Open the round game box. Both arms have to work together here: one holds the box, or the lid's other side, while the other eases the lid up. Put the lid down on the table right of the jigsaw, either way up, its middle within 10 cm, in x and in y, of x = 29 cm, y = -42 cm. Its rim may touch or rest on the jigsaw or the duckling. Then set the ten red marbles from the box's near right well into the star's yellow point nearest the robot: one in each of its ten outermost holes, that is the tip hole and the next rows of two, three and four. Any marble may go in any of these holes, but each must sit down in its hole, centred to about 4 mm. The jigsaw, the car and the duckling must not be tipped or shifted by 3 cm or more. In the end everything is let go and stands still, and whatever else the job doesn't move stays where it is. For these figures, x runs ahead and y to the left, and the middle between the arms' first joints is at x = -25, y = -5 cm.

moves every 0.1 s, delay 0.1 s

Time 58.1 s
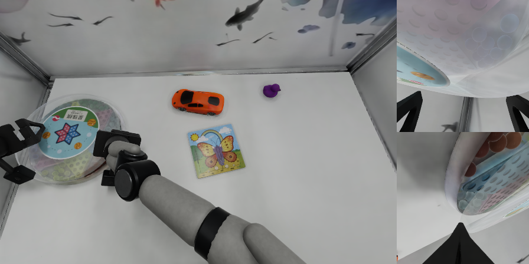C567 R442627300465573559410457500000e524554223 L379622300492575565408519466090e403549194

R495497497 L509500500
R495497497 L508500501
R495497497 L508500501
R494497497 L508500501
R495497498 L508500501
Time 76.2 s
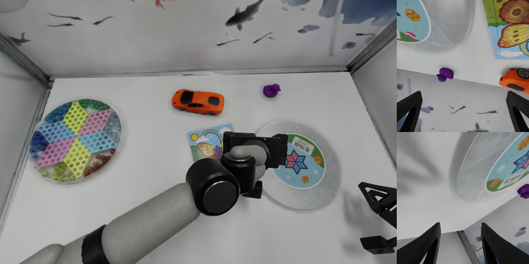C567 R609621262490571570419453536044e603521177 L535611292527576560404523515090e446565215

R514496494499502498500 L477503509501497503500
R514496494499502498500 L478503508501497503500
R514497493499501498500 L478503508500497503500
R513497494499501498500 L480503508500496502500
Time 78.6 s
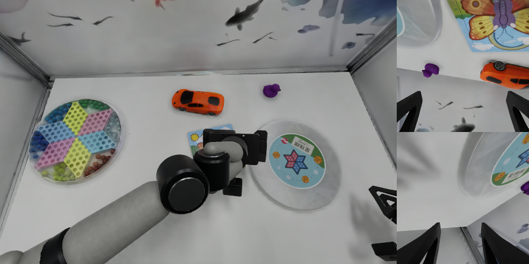C567 R612619260492572569419455538044e603518175 L524610293525576560403522512090e438564214

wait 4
L495502501499499500500e498500500
L482509503496496501500e494498499
L463519505491491502500e488495498
L444528506486486503500e482492497
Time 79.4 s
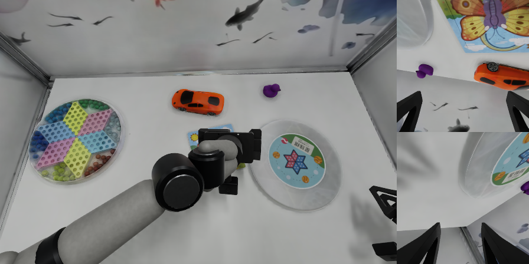C567 R612619260492572569419455538044e603518175 L518613293520580557402521506090e435563213

L428530508484482504500e477488496
L416528506482479503500e474485494
L408525502481476502500e471483493
L403519499481474502500e470481491
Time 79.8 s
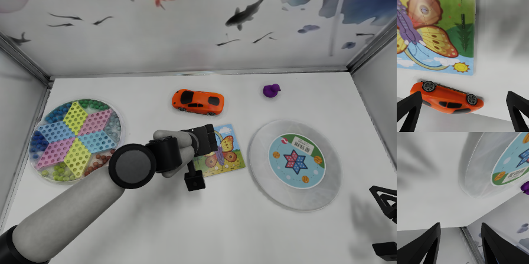C567 R612619260492572569419455537044e603518175 L486625294504592538405515474090e426558210

L402512495482473501500e471479490
L407503493483472499500e472478489
L412495491485473498500e474477488
L422489489488475497500e477478488
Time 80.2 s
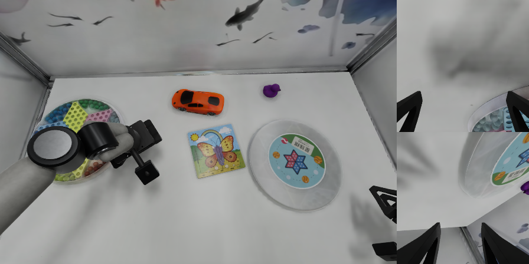C567 R612619260492572569419455537044e603518175 L449628290496599513422505437090e416550206

L434487489490478496500e480480488
L447486490492481496500e485484490
L462488492495486497500e489487492
L479492495497492498500e494492495
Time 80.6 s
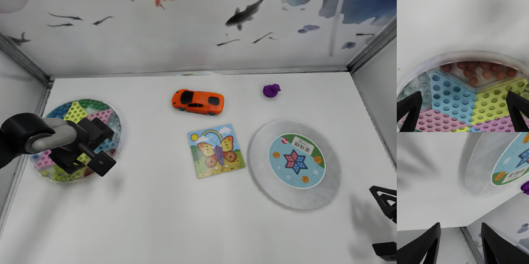C567 R613619260492572569419455537044e603518175 L426623285499600501442500419090e409544202

L493496499499497499500e498497499
L502499500
L504499500
L503500500
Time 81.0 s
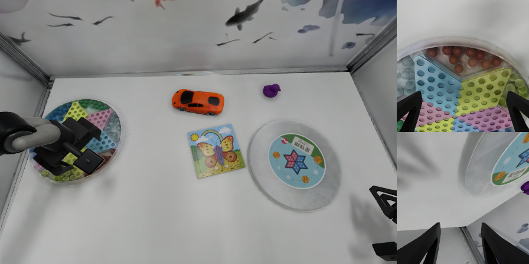C567 R613619260492572569419455537044e603518175 L424623284499600500444499417090e408542201

L504500500
L504500500
L503499501
L502499501
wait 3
L503504500500498499460
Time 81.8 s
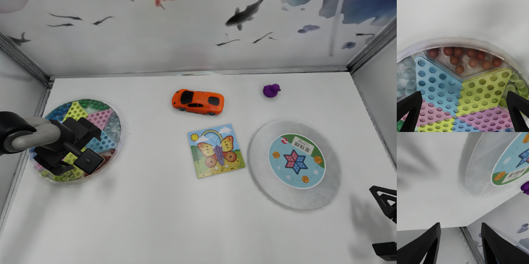C567 R613619260492572569419455537044e603518175 L424622284499600500445500417090e408542201

L505508500500497499460
L507510499500497500460
L508511499500498500467
L506509498499499500482
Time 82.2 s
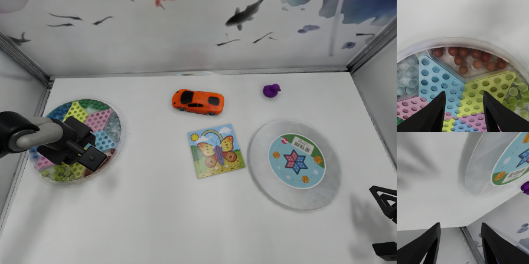C567 R613619260492572569419455537044e603518175 L425624285500600501449501414028e408543201

L505509498499499500495
L503509498500498500500
L503510497
L503510497499499500500
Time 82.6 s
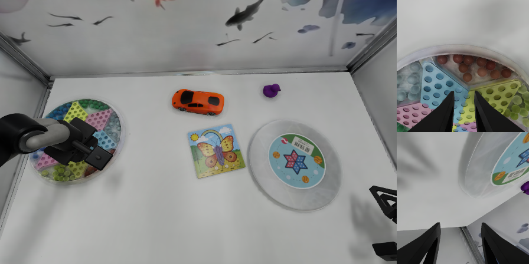C567 R613619260492572569419455537044e603518175 L427626285500600501451501413021e409544201

L503508498499499501500
L504507499500499501500
L502508498500499500500
L502508498
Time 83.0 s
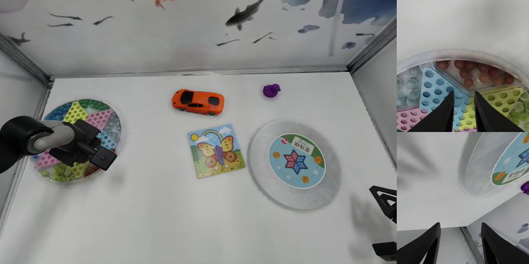C567 R613619260492572569419455537044e603518175 L428627285500600501453501412021e409545202

L502507498
L501507499
L499508499
L500509499
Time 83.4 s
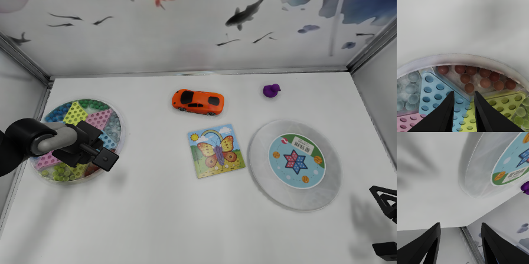C567 R613619260492572569419455537044e603518175 L429629285501600501453501412021e410546202

L500509499
L500509498
L500507498
L500505498
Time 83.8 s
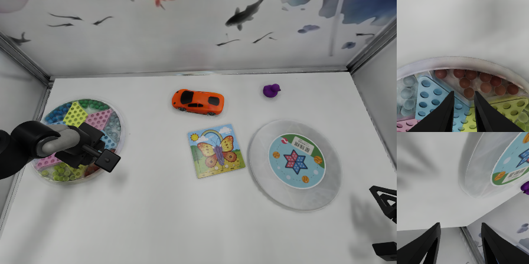C567 R613619260492572569419455537044e603518175 L429631285501600501453501412021e410547202

L500503499
L500503499
L500503499
L500503499
L501503499
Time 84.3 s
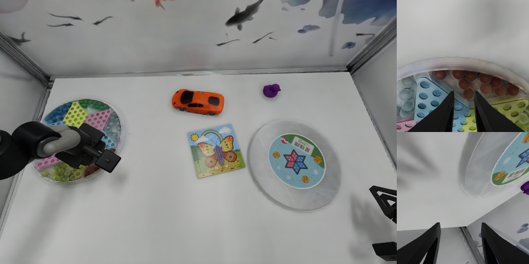C567 R613619260492572569419455537044e603518175 L429632285500600501453501412021e410548202

L500502499
hold
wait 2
L498503499
L498506499
